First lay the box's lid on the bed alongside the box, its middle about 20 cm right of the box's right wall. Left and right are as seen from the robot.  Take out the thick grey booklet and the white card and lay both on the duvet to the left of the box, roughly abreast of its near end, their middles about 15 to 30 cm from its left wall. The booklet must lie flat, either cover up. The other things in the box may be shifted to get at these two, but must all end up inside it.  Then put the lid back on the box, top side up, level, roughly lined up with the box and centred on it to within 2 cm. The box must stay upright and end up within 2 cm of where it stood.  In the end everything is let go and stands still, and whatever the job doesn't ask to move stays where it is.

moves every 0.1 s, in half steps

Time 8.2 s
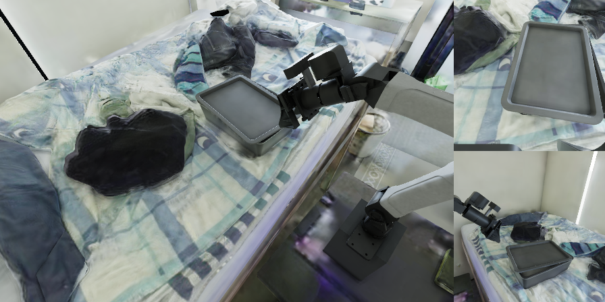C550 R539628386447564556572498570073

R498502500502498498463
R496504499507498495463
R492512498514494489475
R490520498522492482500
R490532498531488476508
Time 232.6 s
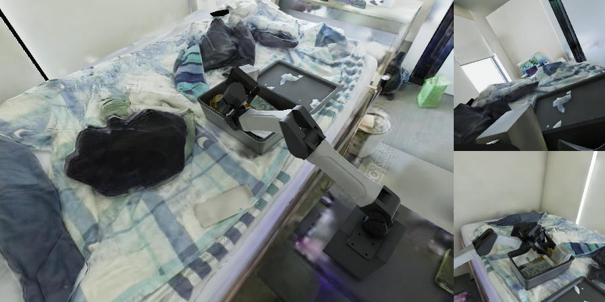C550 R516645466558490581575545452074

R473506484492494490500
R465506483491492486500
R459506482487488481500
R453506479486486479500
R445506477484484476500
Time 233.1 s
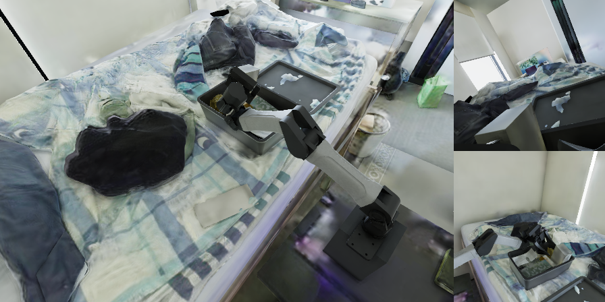C550 R516646466558490581577541451074

R440500476484480476500
R434498473485478475500
R428494473483474472500
R421488476485470471500
R416484479485468471500
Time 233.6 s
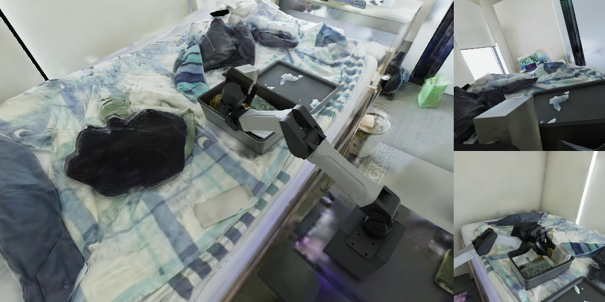C550 R515649466554491584582528450074

R414476481489466471500
R412470481491464476500
R410464482494464478500
R405460483496462481500
R403456485495460483500
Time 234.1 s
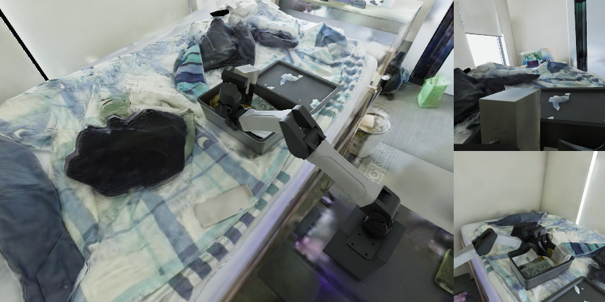C550 R513653467549492587587511452074

R405450483500462490500
R408444482505464497500
R412438481507468504500
R412434479511468506500
R412432479511468506500
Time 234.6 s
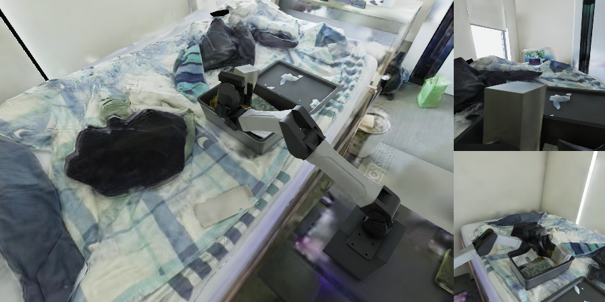C550 R512655467546493588589503454074

R414432479511468508500
R416432479513470509500
R426432481512474511500
R436432481514478513500
R454434487512484513500
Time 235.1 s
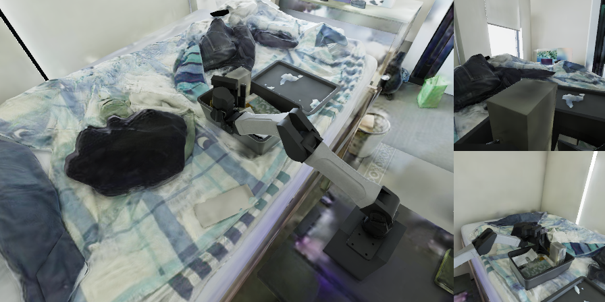C550 R502656464535493593594500465074

R487432502512494513500
R513436515510502512500
R529444520508506512500
R524450513506506509500
R510456502507504507500
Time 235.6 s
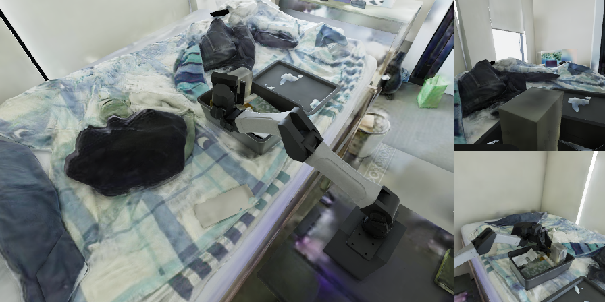C550 R503651466535491593594505466074

R495466493505500505500
R492482490
R492496490
R493506493
R499510496
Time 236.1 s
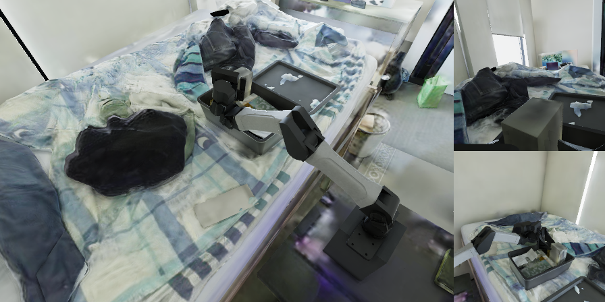C550 R502647466534489593594509467074

R504510499
R506510501
R506510501
R506510501
R504510501
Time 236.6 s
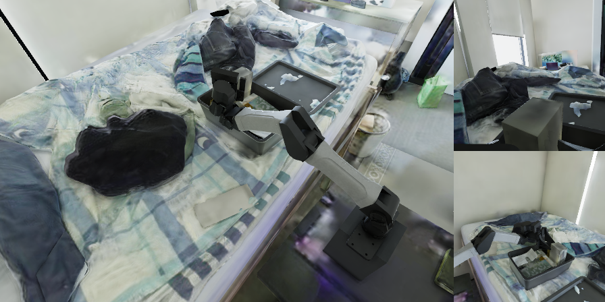C550 R502647465535489593594508466074

R502510500
R502508500
R500508500
R500506500
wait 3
R500500500497500495500
R500496500496500491500
R498490498493500482500
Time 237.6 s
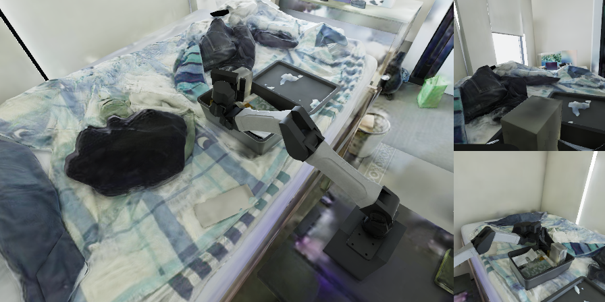C550 R502648465535490593594505466074

R498482498493500476500
R496474497491498472500
R496472499490498467500
R494478499489496465500
R492476498489496465500
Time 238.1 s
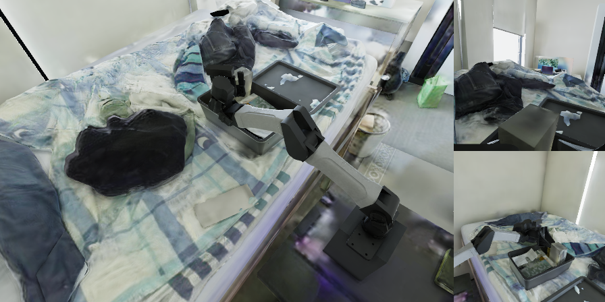C550 R503643465534489593593489465074

R488482498487494463500
R486484497487494463500
R484490499487492463500
R484498499487492461500
R483512505489484465500
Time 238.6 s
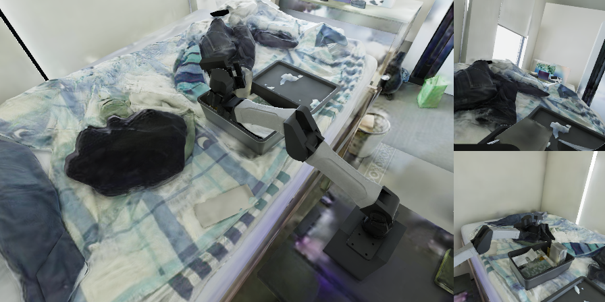C550 R504635464531488594590471466074

R484522511491478472500
R482526517494470478500
R484504521500466490500
R485472526506464501500
R490450531510464510500
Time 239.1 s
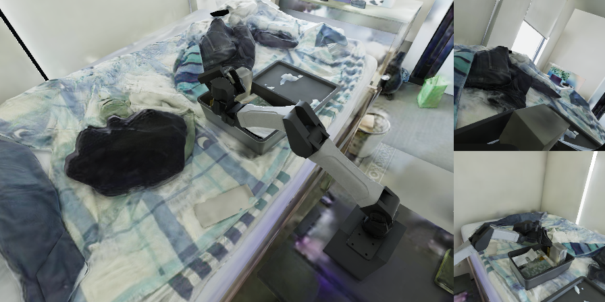C550 R502645465515493599587454484074

R491446533511468514500
R490454531511474514500
R486468530508480512500
R484482527505486507500
R486486530503490507500
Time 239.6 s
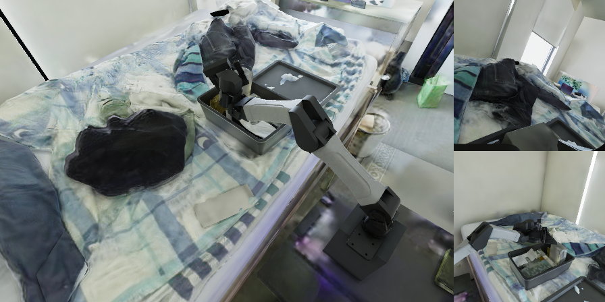C550 R502640470505490599590458491074

R487490532503492507500
R489516535500494502500
R491548533495494497500
R490566531491494492500
R491568527489494492500
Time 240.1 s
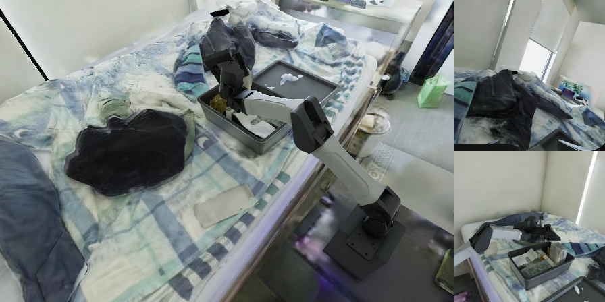C550 R502633475505485599592463490074

R489554526491494494500
R489540526495494497500
R492534521495496497500
R493538515495496497500
R494544511493496496500
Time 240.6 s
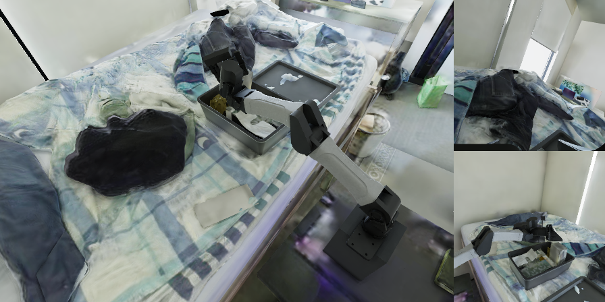C550 R502633477504486599592462491074

R492546511493496496500
R492546511495496497500
R492544511495496497500
R494542509495496497500
R497528505
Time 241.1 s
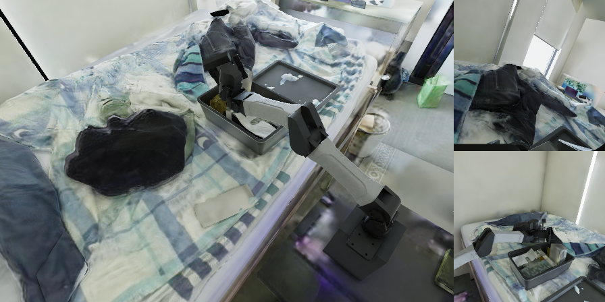C550 R501638478503488599592461493074

R499508504
R500492500
R498490500
R498490498
R500492498
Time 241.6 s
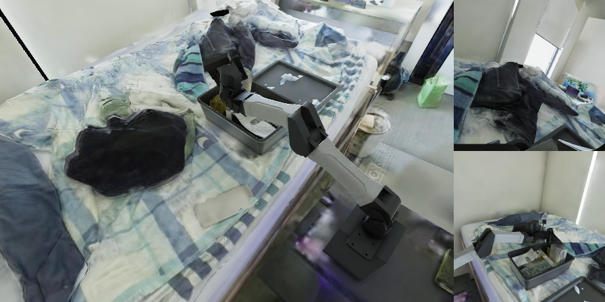C550 R501640479502489599592460494074

R500494498
R500494498
R500494498
R500494498
R500494498
R500496498
R500496498
R500494498
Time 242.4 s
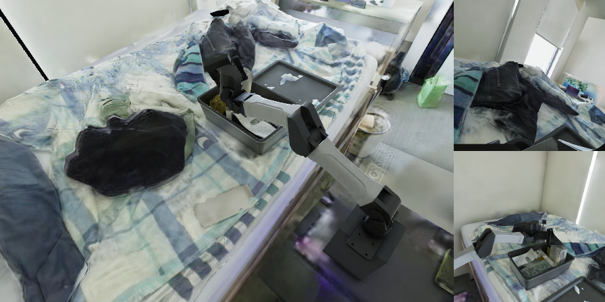C550 R501641479502489599592460494074

R500490500
R500488498
R500488500
R502490500
R506488501500504500500
R509488504500506502500
R515490505500510502500
R517500505498512500500
R519524506493514496500
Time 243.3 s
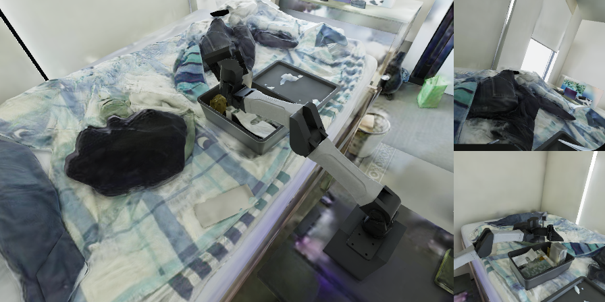C550 R501632479504485599593465490074

R520548502489514496500
R519568498485516495500
R520576494485516495500
R520558490488518500500
R519544485491518502500
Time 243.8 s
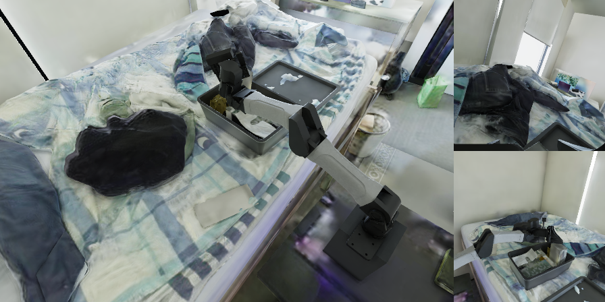C550 R504636478512488599593466485074

R522526484491520504500
R524526480491520502500
R527524479489522502500
R527524479489522502500
R525522478491522502500
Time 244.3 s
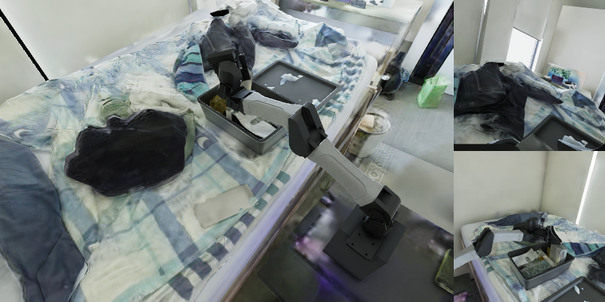C550 R506636476521489597593472477074

R525522476491520502500
R527520477491520502500
R527520477491516502500
R527520479495514505500
R527520477496512507500
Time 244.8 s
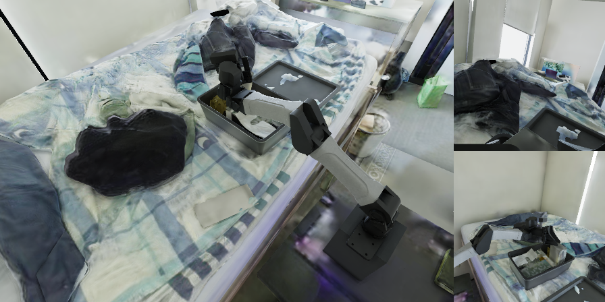C550 R509637473527491596593477472074

R527520479498512508500
R527520479498512510500
R526522481498510510500
R526524481498510510500
R526526481498510508500
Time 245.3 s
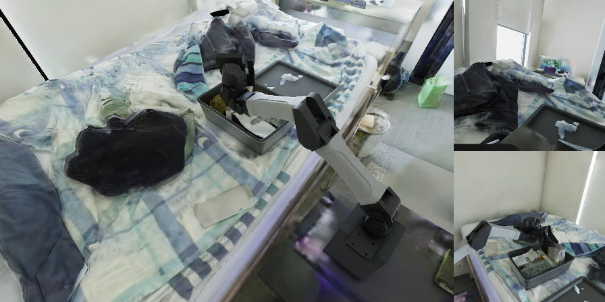C550 R512637469530492595594486469074

R526526483498510508500
R526528483497510505500
R521528486495510503500
R521530486495508503500
R522532484495508503500
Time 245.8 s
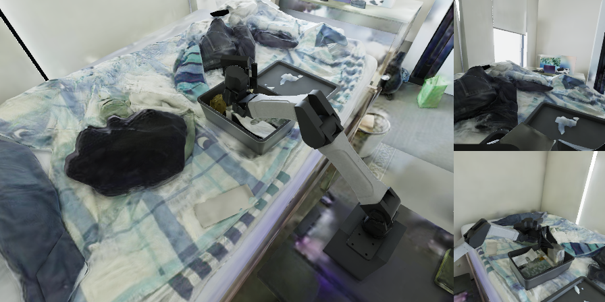C550 R514638467532491594594494468074

R521532486494508501500
R516530489495508497500
R514528493493508495500
R514528493491508492500
R513526494491506492500
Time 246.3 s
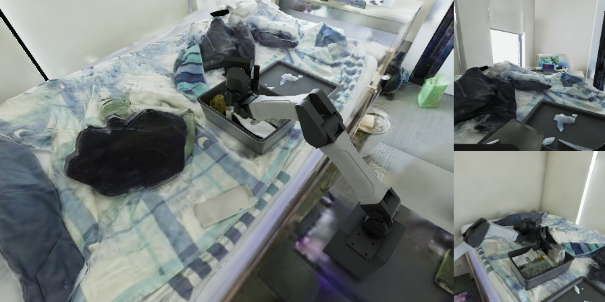C550 R515638466533491594594497466074

R511524496491504492500
R509522496493504493500
R507522497493502493500
R505520497493502493500
R504520499493502493500
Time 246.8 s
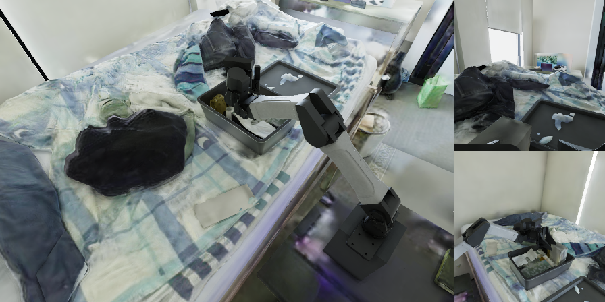C550 R516639466535492593594497465074

R502520498493502493500
R502520498493502493500
R502518498495502493500
R502520498495502493500
R502518498495502493500
R502518500495500493500
R502518500495500493500
R502518500495500493500
R500518500495500495500
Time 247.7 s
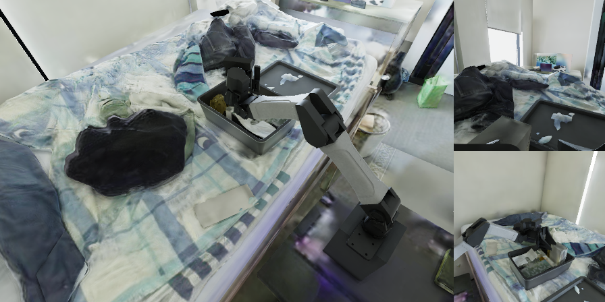C550 R516639466535492593593496465074

R500518500495500495500
R500518500495500495500
R500516500497500495500
R500516500
R500514500
R500516500
R500516500
R500510500495500495500
R498504502495498495500
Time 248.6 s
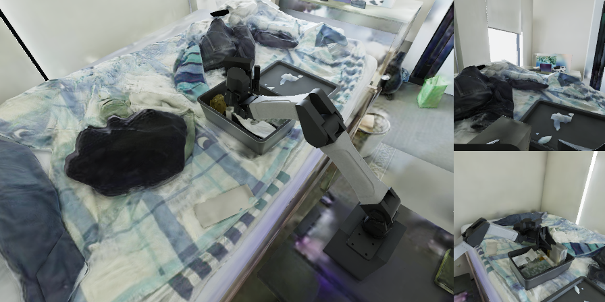C550 R516639466535492593593495465074

R497486504497496493500
R495470503498494491500
R491456506498490487500
R484444509498488487500
R472444517501482484500
